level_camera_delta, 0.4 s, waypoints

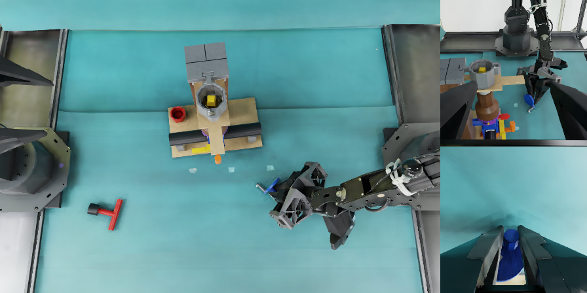R 111 767 100, -49 86 16, -61 -21 -77, 11. L -234 380 157, 99 13 0, 0 0 -100, 61. Camera 784, -2 96 26, 100 2 0

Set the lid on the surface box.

R474400489470538509489 L500500500500500500501
